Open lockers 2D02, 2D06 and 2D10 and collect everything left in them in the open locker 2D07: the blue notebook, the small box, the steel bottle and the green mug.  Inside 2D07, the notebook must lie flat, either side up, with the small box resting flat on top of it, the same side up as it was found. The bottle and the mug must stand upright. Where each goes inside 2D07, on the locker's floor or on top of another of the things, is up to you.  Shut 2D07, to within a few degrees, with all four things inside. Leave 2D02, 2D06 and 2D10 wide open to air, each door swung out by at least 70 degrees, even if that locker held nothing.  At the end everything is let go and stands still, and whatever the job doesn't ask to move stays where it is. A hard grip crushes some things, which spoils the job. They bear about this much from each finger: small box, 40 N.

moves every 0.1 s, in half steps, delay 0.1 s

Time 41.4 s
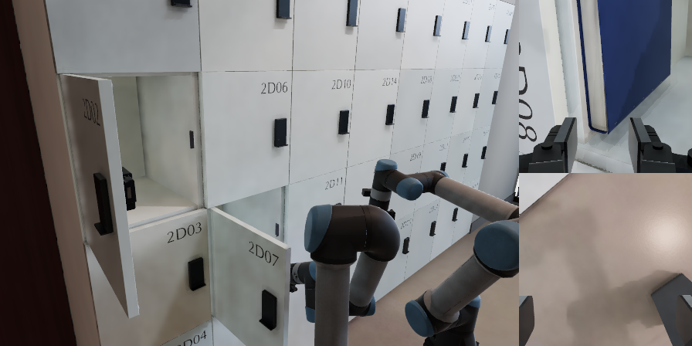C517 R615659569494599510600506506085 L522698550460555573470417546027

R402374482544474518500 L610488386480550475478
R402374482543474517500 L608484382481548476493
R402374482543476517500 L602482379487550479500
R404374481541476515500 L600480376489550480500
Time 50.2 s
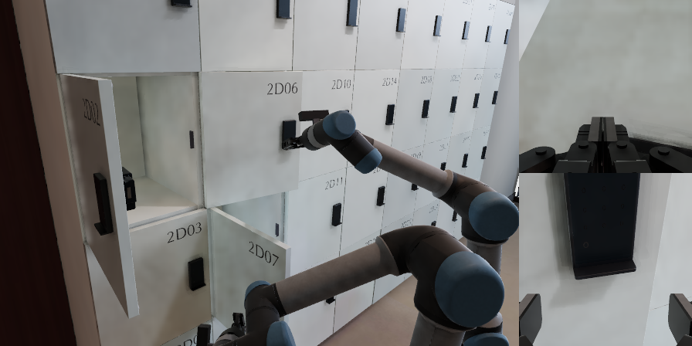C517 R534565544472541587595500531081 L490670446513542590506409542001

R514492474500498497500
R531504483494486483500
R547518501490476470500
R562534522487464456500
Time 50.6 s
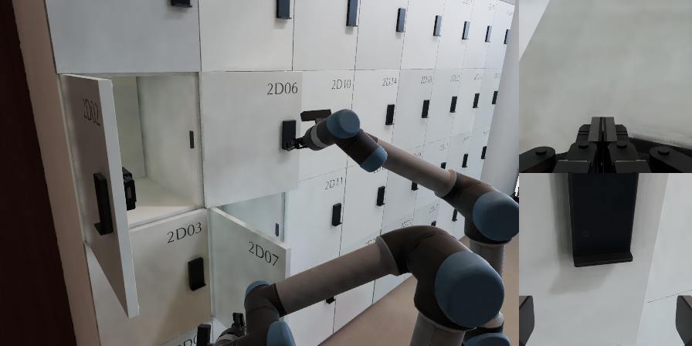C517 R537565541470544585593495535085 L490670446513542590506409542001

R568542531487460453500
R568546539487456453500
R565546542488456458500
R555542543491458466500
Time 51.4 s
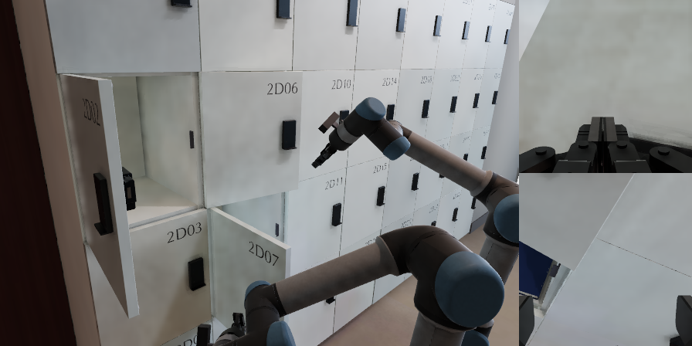C517 R556580555460570559554465577085 L490670446513542590506409542001

R513540558494462494500
R496540561493462504500
R486542562493462510500
R469540557490464518500
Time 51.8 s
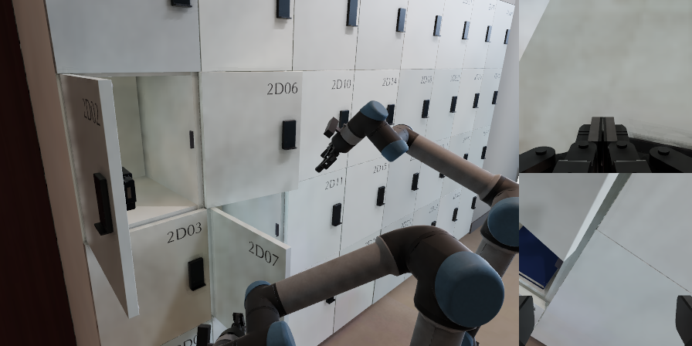C517 R557588565449573546533468589085 L490670446513542590506409542001

R465540550489466523500
R456534533483468528500
R453532522479470530500
R452528506473474530500
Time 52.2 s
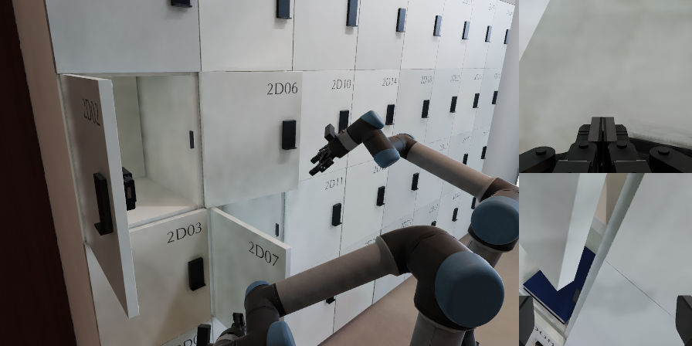C517 R549594573431567527517479596085 L490670446513542590506409542001

R453526499469476528500
R467518487475482520500
R477514483480488514500
R494508472492496506500
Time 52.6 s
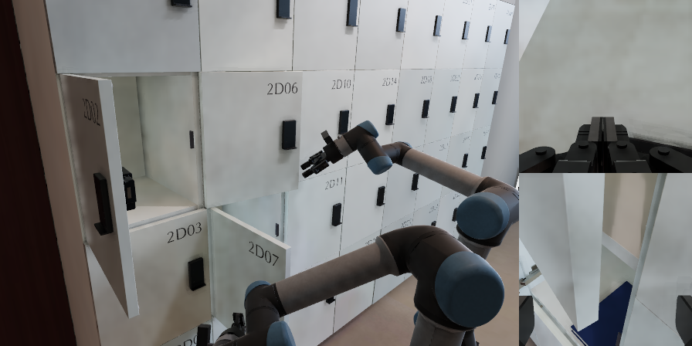C517 R542597572418557506505497600085 L490670446513542590506409542001

R501506467
R511502460500504500500
R514502457500506500500
R518502450500510500500
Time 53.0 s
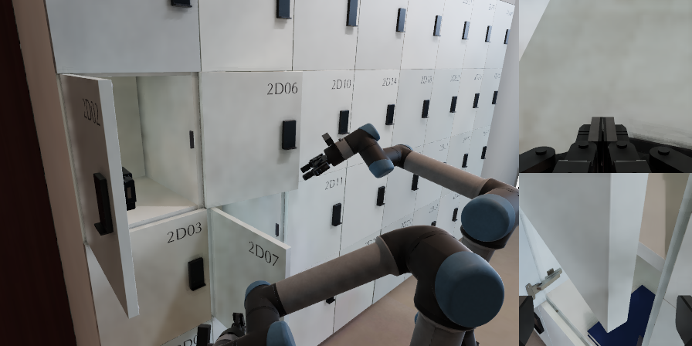C517 R542598566417556504505500600085 L490670446513542590506409542001

R519500446500510500500
R521500433500510500500
R522500426500510500500
R521502405500514500500
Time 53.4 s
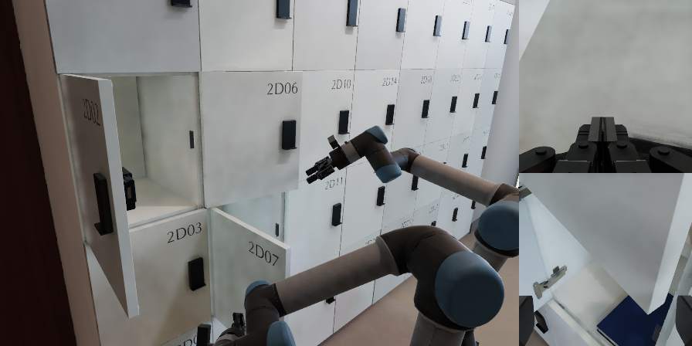C517 R545598556418556509511500599085 L490670446513542590506409542001

R519500392501516501500
R513502373501518501500
R509500366500520500500
R499502359499520501500
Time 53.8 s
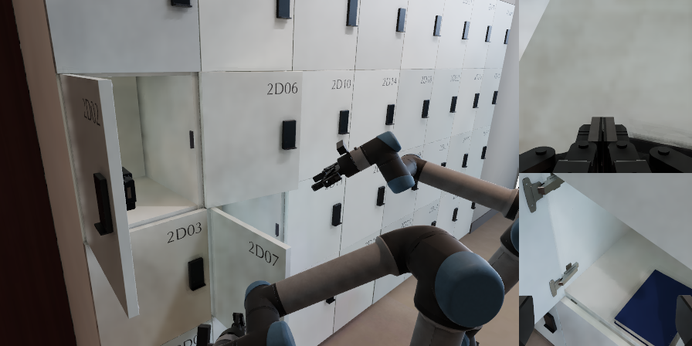C517 R548598537419556518521500598085 L490670446513542590506409542001

R492500360499520501500
R475500363501518501500
R461500366500520500500
R440498376500520500500
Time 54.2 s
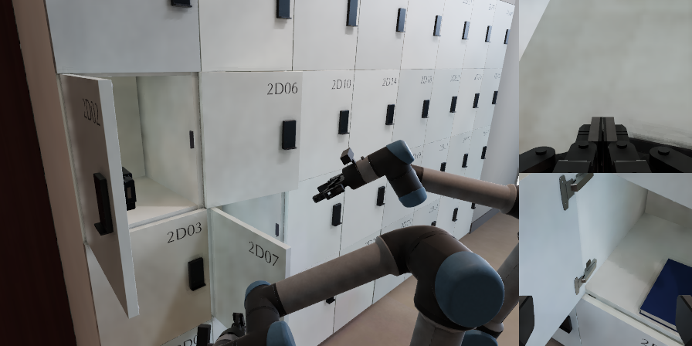C517 R545599511422556528533500594085 L490670446513542590506409542001

R427498383499520501500
R419498403500518500500
R420500416500516500500
R429498438500512500500
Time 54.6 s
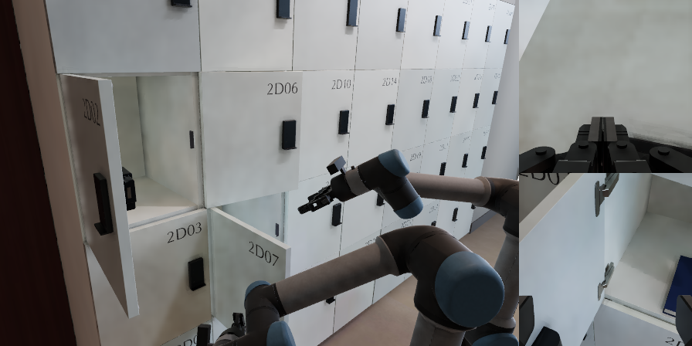C517 R532599491426556537545500590085 L490670446513542590506409542001

R439500448500510500500
R476494490
R506488523503502497500
R549476576
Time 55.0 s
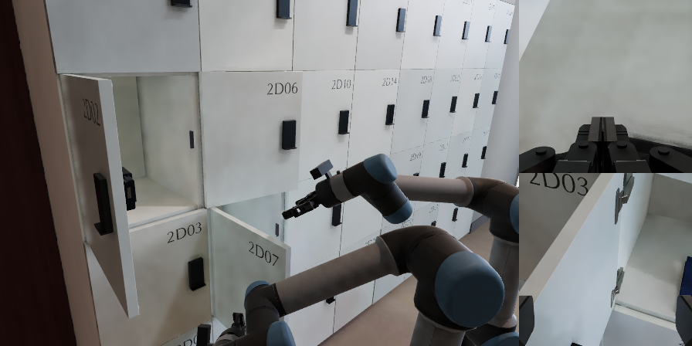C517 R524598485428556541549499587085 L490670446513542590506409542001

R569468601504498499500
R587464622504500501500
R586462624
R587460625503504506500
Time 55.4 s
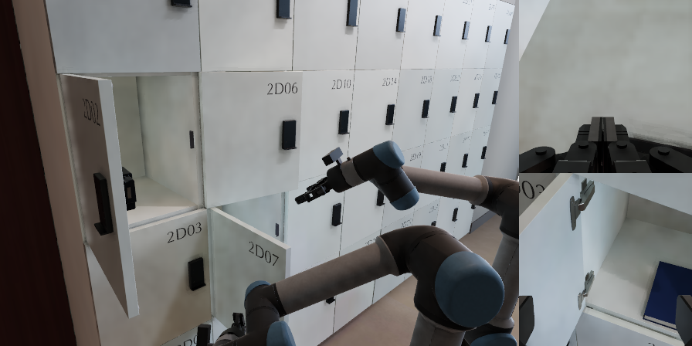C517 R535593503428556542549497587085 L490670446513542590506409542001

R586456627504506507500
R584456625504508510500
R583456627503508508500
R583456627504510510500
